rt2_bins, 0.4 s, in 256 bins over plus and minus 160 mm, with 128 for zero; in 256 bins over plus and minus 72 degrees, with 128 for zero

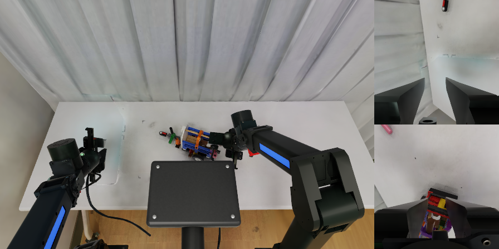R 380 -146 112, 32 13 -94, -94 17 -30, 29. L 325 286 212, 75 -9 -65, -64 9 -76, 31. Camera 21 13 852, 52 1 -85, 2 -100 0

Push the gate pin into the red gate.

0 148 90 119 132 132 85 164 128 128 128 128 128 128 161
